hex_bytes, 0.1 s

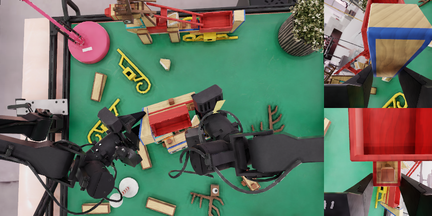R 4 626 46, -50 61 62, -14 -76 64, 31. L -131 617 2, 69 38 62, 15 76 -63, 31. Camera 822, -13 99 5, 99 13 0

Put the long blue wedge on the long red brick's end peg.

8008008007FC7FB7FDCB88018047F57E87FC804CBC
